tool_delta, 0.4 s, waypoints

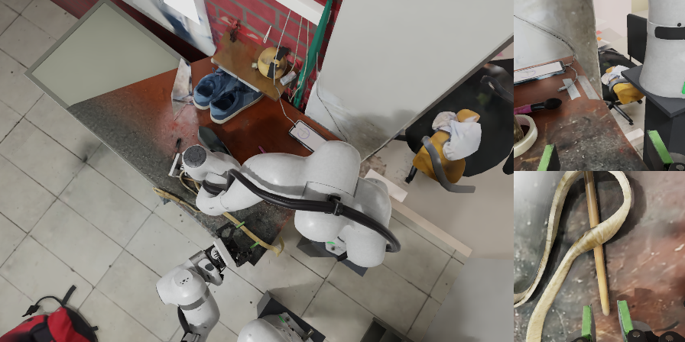R -167 1318 272, 1 100 -1, 22 1 98, 24. L -12 1228 75, 79 24 56, 58 -1 -82, 77. Camera 1373, 1 97 23, 100 -1 0

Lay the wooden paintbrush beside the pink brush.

R508500543500501499499 L501503499500500500499
